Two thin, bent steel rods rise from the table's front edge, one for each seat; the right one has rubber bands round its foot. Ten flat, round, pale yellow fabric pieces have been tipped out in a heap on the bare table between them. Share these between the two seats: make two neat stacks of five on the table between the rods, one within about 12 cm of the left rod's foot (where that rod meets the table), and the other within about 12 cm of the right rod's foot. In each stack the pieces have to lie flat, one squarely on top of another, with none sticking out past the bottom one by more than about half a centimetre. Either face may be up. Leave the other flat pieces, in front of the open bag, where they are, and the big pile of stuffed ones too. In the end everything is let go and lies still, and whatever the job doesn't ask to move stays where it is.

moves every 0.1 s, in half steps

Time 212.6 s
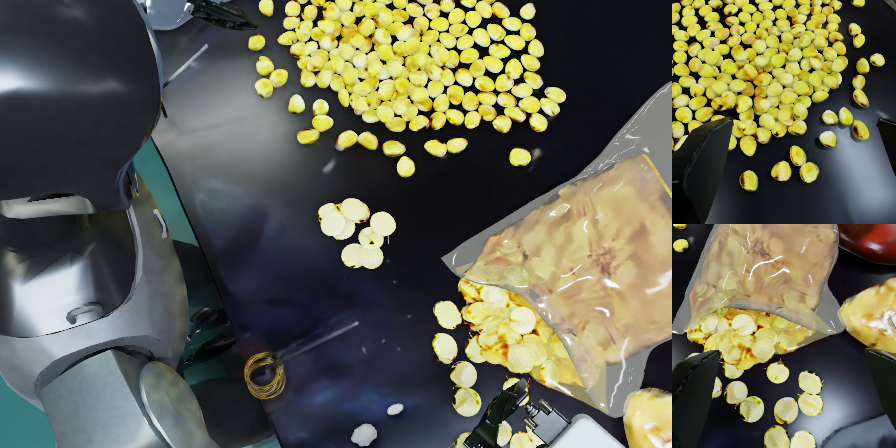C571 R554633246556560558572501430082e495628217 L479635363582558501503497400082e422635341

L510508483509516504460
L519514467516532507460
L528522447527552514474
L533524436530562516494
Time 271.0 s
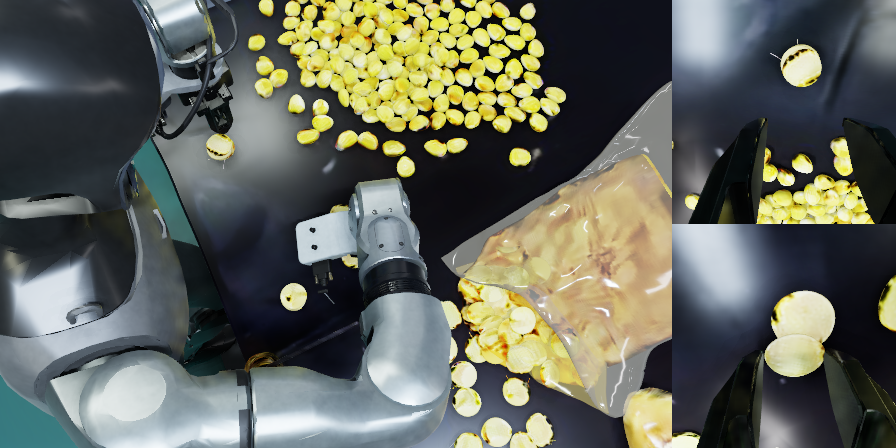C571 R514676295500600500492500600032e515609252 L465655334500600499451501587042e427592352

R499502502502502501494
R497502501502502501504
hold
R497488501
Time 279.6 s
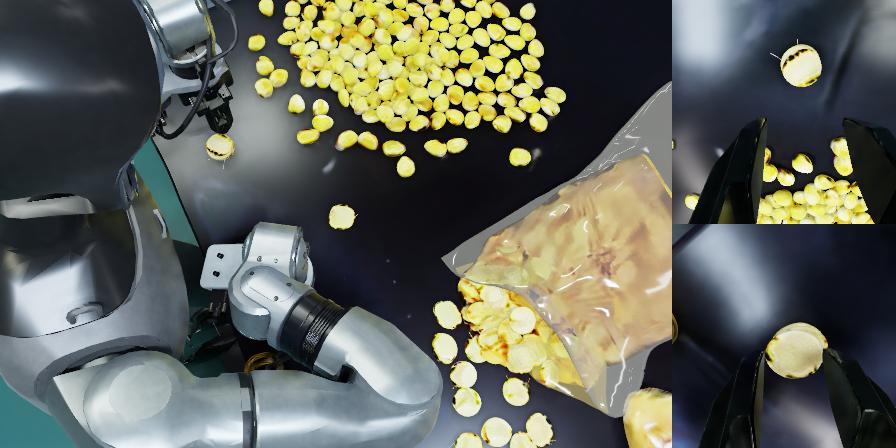C571 R489673281499600498518502598031e514614251 L465655334500600499451501587042e427592352

R505502504
R505500504
R505498504
R504498506
R505498504
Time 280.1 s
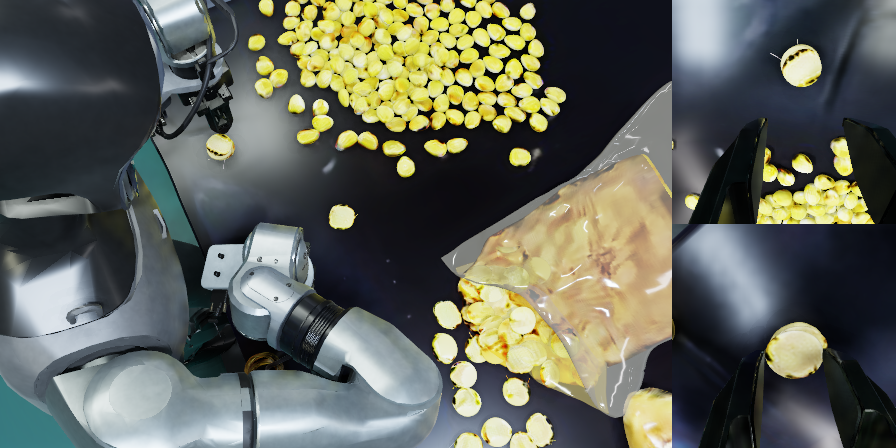C571 R489673282499600498518502598031e514614251 L465655334500600499451501587042e427592352

R503498503
hold
hold
hold
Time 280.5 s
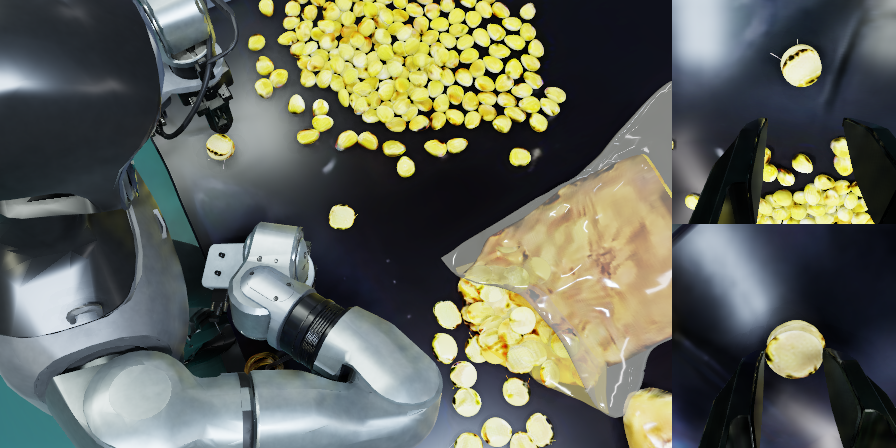C571 R489673282500600499518501598031e514614251 L465655334500600499451501587042e427592352

hold
R500500500502500501514
R500500500502500501511
R500500500500500500506
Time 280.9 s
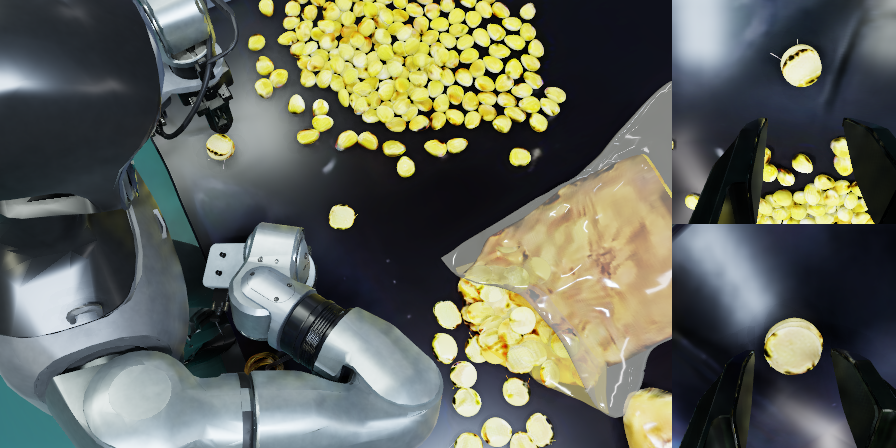C571 R490673282500600500519500598042e514613251 L465655334500600499451501587042e427592352

hold
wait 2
R500488500
R500474500
R505468513500482500500
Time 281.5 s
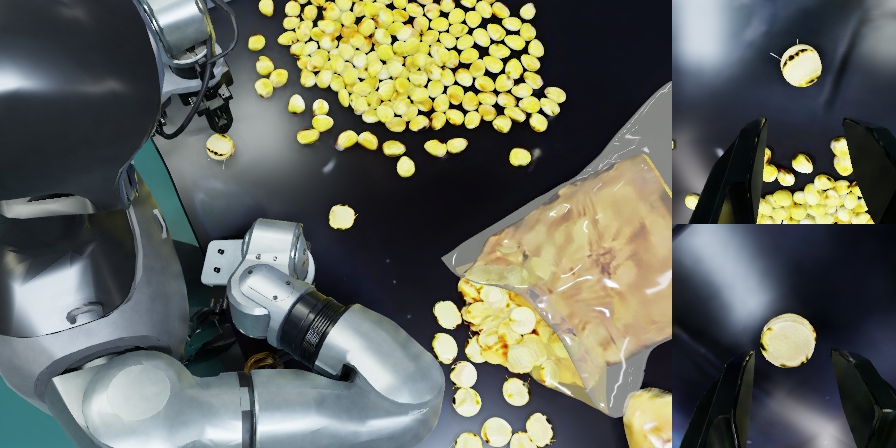C571 R490670283501600500517500599042e514612251 L465655334500600499451501587042e427592352

R513470524499468502500
R523480541499450502500
R527486552498440504500
R531490558497434503500
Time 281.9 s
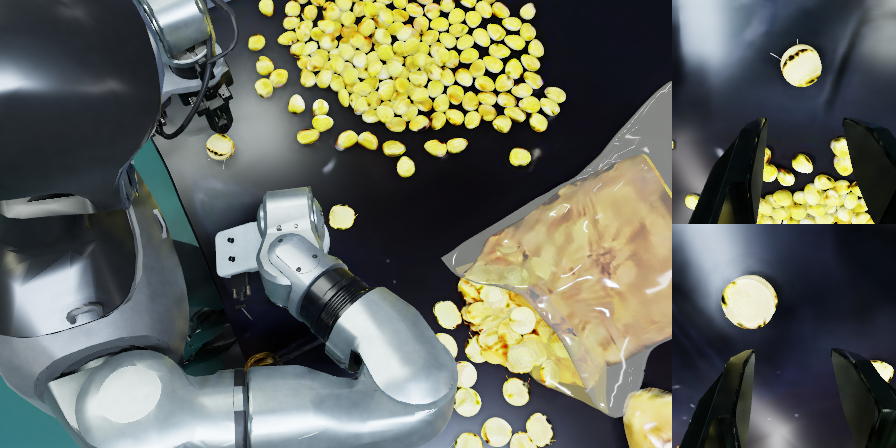C571 R495667291501600501488499599042e515605253 L465655334500600499451501587042e427592352

R535492559497434503500
R534494561498434504500
R535496564499434502500
R537494565499434502500
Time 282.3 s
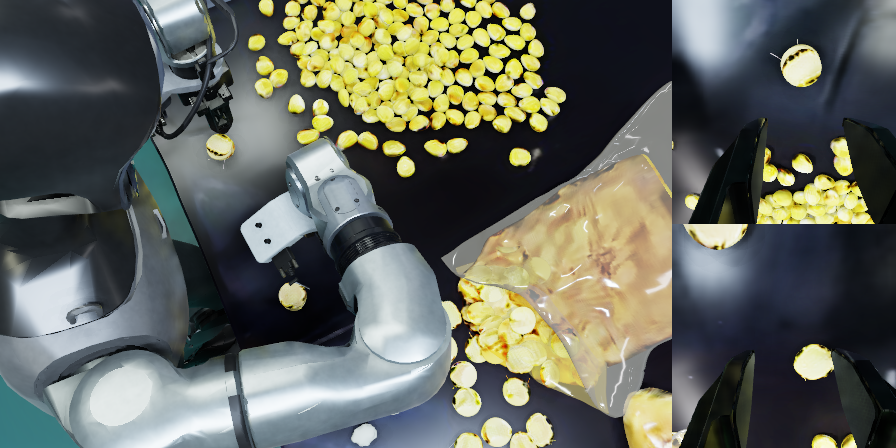C571 R500666302500600500449500586042e514602260 L465655334500600499451501587042e427592352

R541492565500436500500
R538492548500450500500
R534492533500462500500
R523494517500482500500
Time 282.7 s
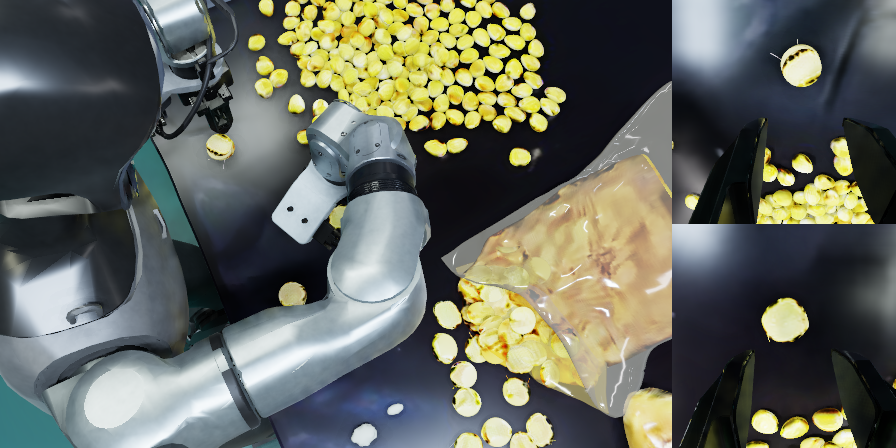C571 R504666310500600500425500566042e510601270 L465655334500600499451501587042e427592352

R515494507500494500500
R508496501
R503496503
R505496504
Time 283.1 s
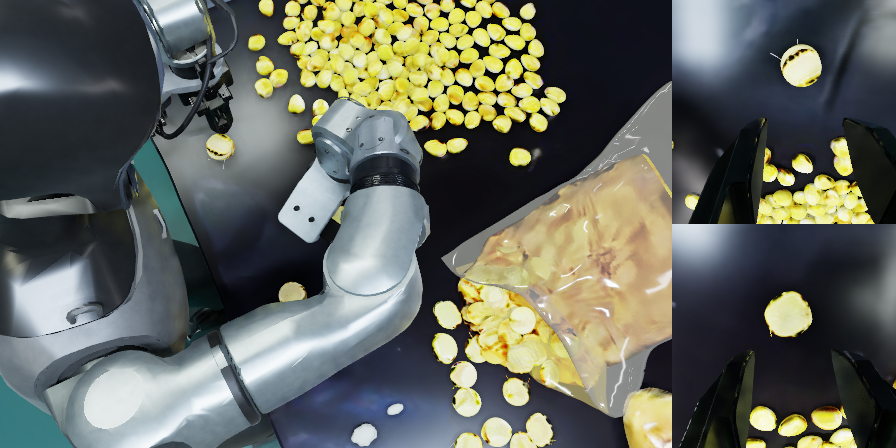C571 R505666310500600500424500565042e509601271 L465655334500600499451501587042e427592352

R503496503
R501496503
hold
hold
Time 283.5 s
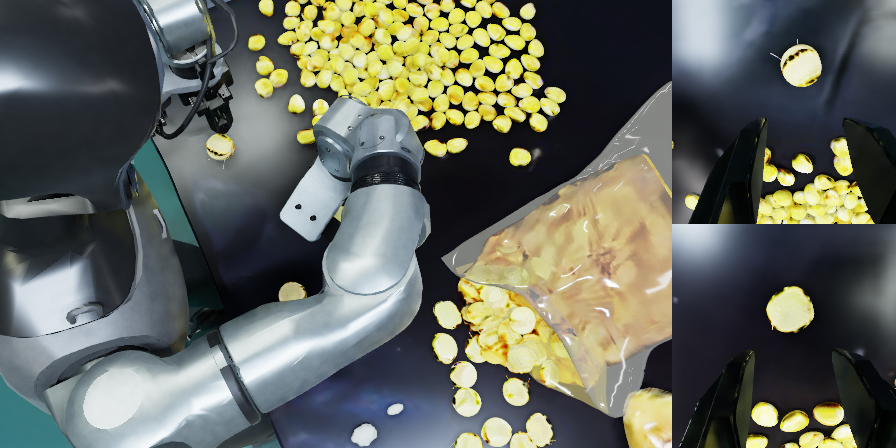C571 R506665311500600500424500565042e509601271 L465655334500600499451501587042e427592352

hold
hold
R495520496
R492542490
R493550490
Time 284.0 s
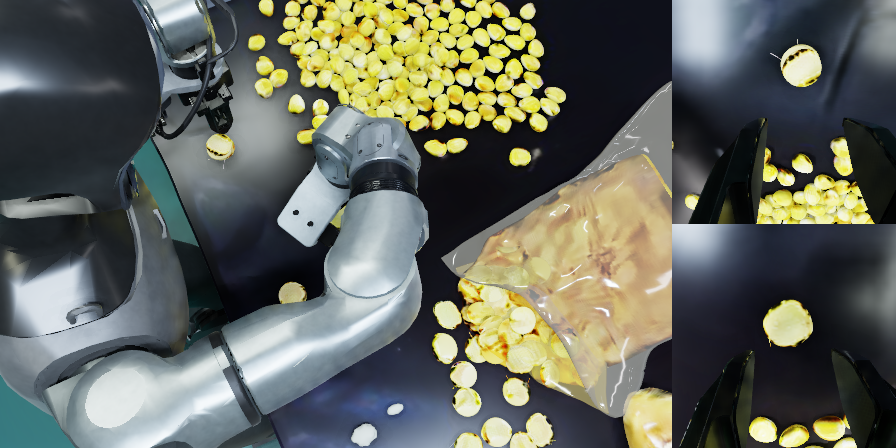C571 R504669309498600500424499565042e509603270 L465655334500600499451501587042e427592352

R496544494
R501534498
R503530497
R504522500
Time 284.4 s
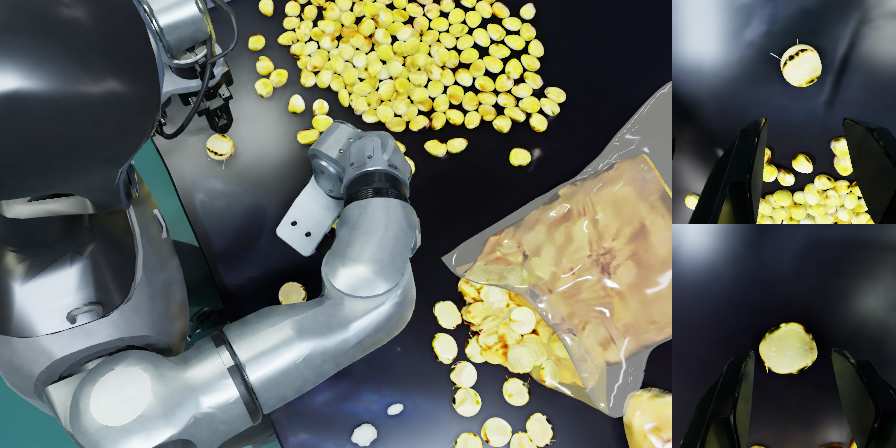C571 R504675309499600500424499565042e509606271 L465655334500600499451501587042e427592352

R503516499
R503510499
R501506498
R501504498
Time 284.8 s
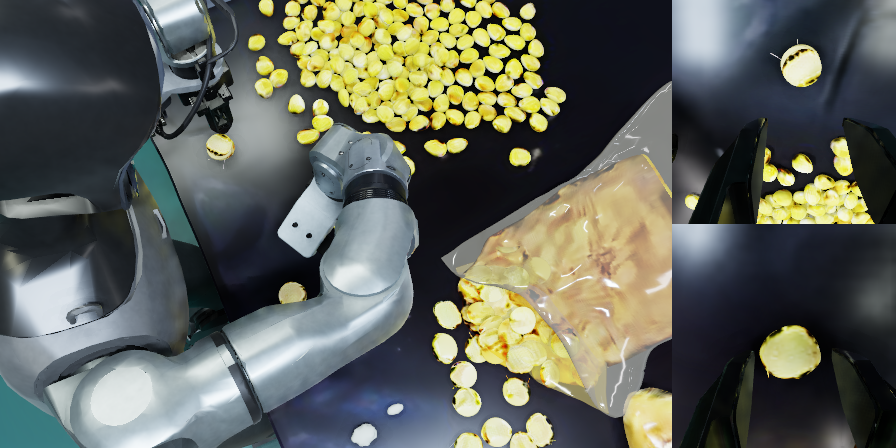C571 R504676309499600500424499565042e508607271 L465655334500600499451501587042e427592352

R499504497
R501504498
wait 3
R500502500
R500504500
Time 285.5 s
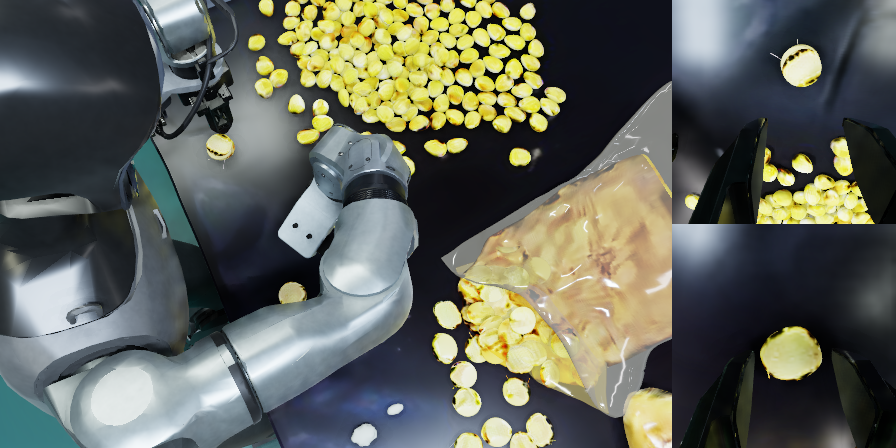C571 R504676309499600500424499565042e508607271 L465655334500600499451501587042e427592352

R500504500498500499483
R501502498498500499483
R499502497499500502491
R497502497499500502492
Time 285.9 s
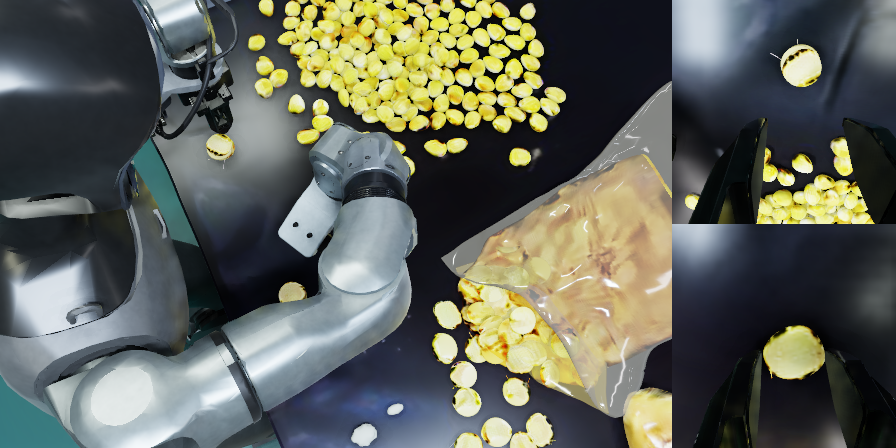C571 R504676309500600500424500564034e508607271 L465655334500600499451501587042e427592352

R499502497500500500492
R499502497500500500492
hold
hold
R499488497
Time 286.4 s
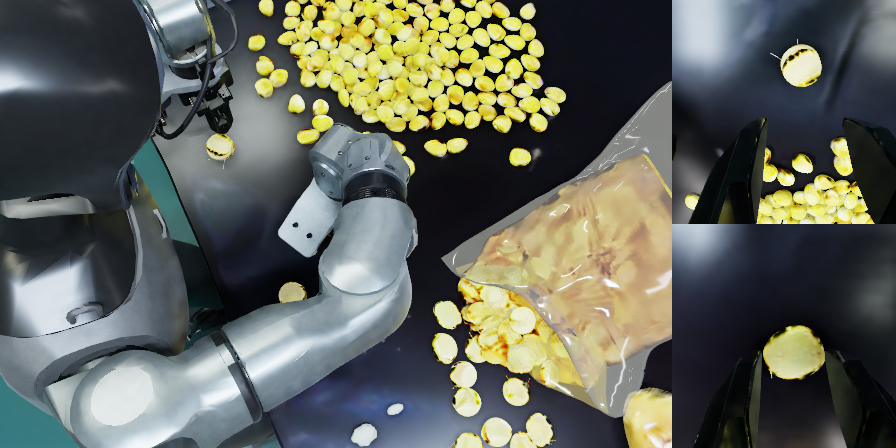C571 R504676309500600500424500565034e508607271 L465655334500600499451501587042e427592352

R499474497
R498476499
R498482505
R499490506
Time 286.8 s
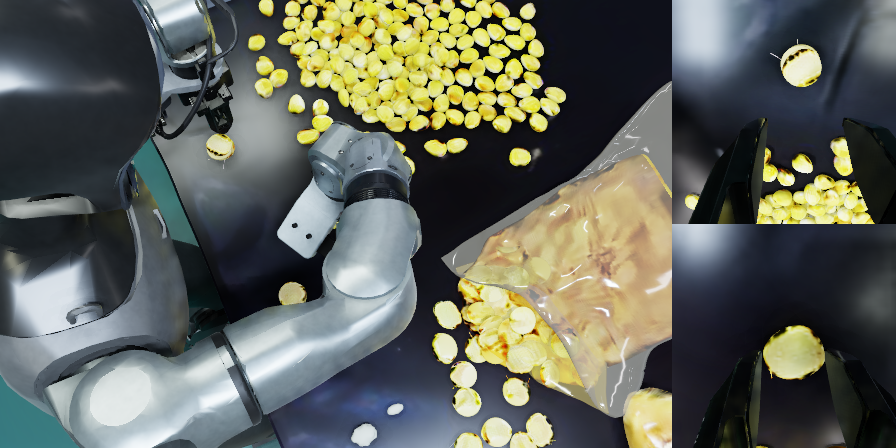C571 R504674308500600499423500564034e509606270 L465655334500600499451501587042e427592352

R499490506
R501492507
R501492507
R500494504
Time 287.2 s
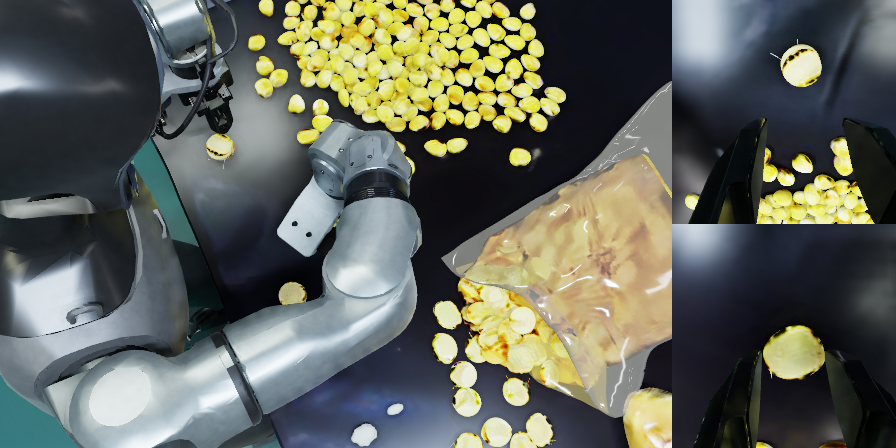C571 R504674309500600500424500564034e509606270 L465655334500600499451501587042e427592352

R501496503
hold
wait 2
R492488488500516500490
R487478476500534500490
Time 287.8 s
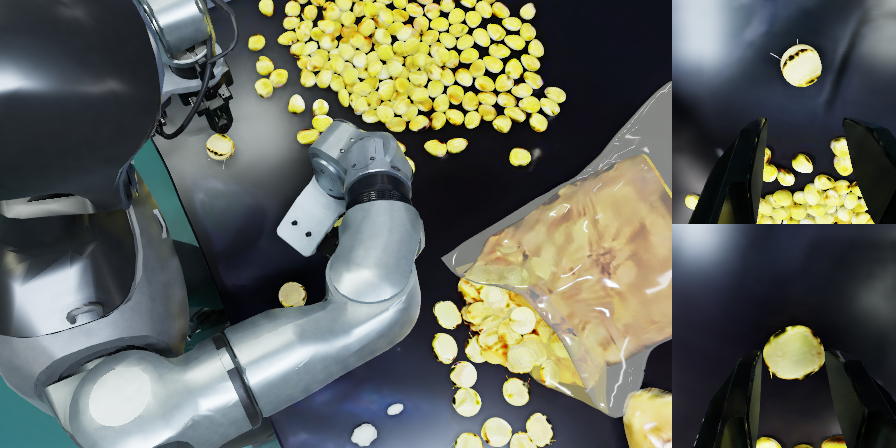C571 R505672308501600500427501569034e510605268 L465655334500600499451501587042e427592352

R470476460499550502490
R457480450500558504490
R451484443500564504490
R452486441501564503490
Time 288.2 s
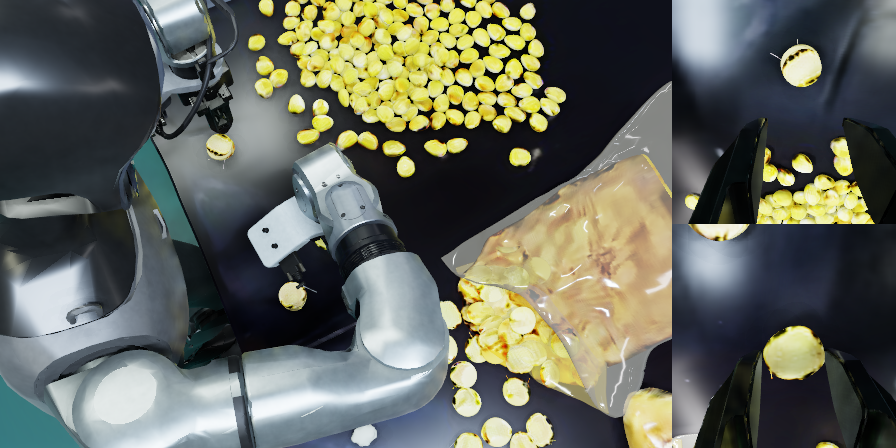C571 R500669298500600499457501590034e515605257 L465655334500600499451501587042e427592352

R452492441502564501490
R456494441502564501490
R458502442502566501490
R465506442501566498490
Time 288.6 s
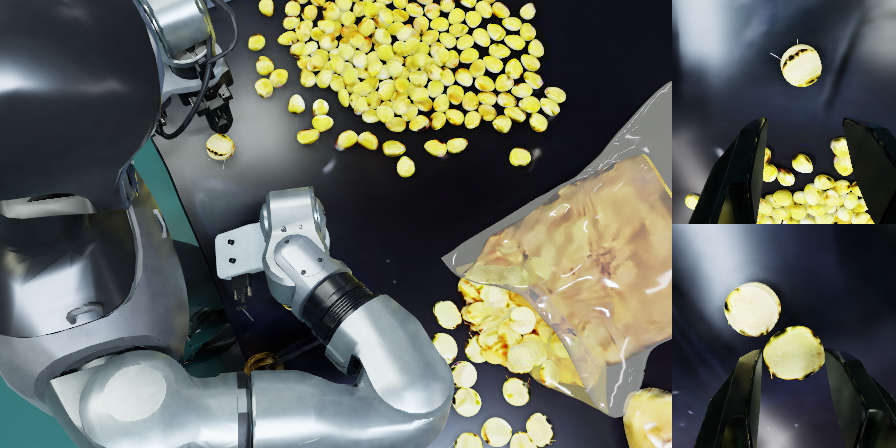C571 R492668288498600499495501600034e515609251 L465655334500600499451501587042e427592352

R472512455501554498490
R482514468502540496490
R490516484503520499490e497512507
R492518494503508499490e498504505
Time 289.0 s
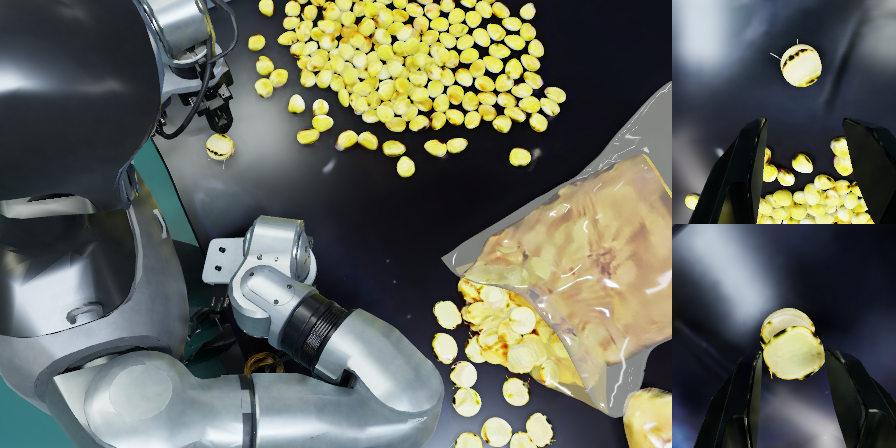C571 R490670283501600500518500598034e514613250 L465655334500600499451501587042e427592352

R493514497
R493512497
R493508497
R492506499
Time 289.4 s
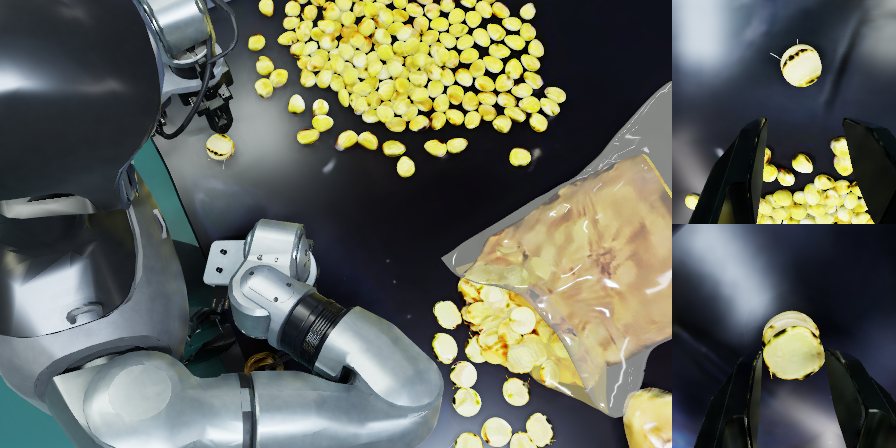C571 R490672282501600499519501598034e514613251 L465655334500600499451501587042e427592352

R492504499
R490504498
R489502500
R492502499
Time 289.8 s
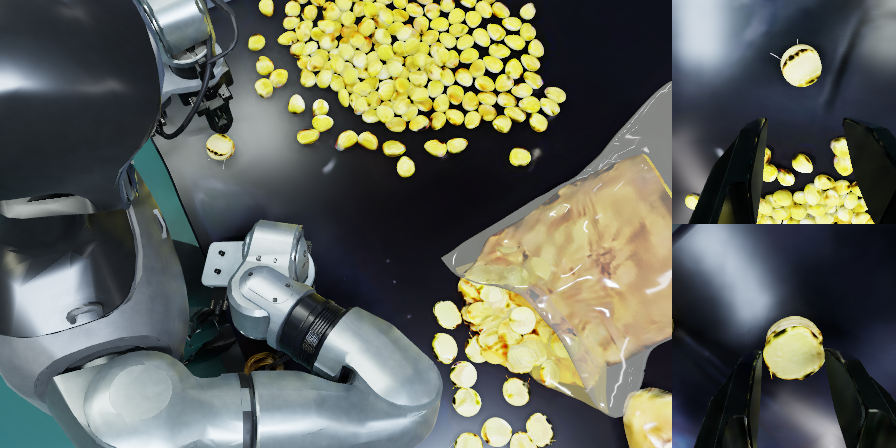C571 R489672282500600499519501598034e514614251 L465655334500600499451501587042e427592352

hold
hold
hold
hold
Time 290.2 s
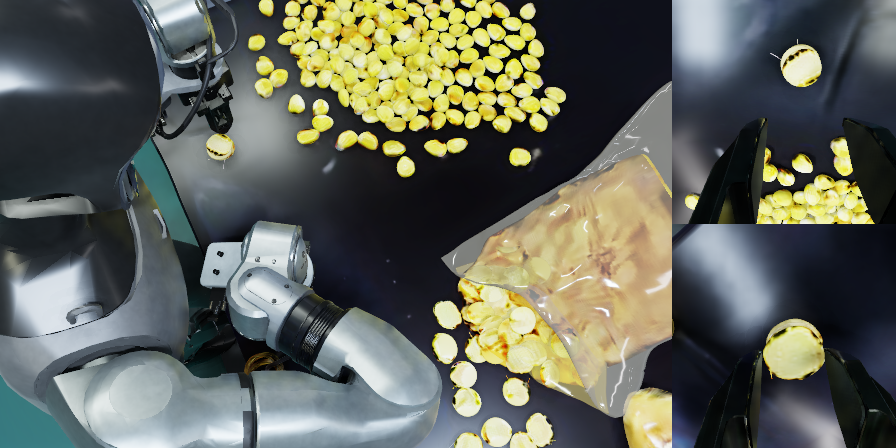C571 R489672282500600499518501598034e514614251 L465655334500600499451501587042e427592352

R500500500500500500514
R500500500500500500509
hold
hold
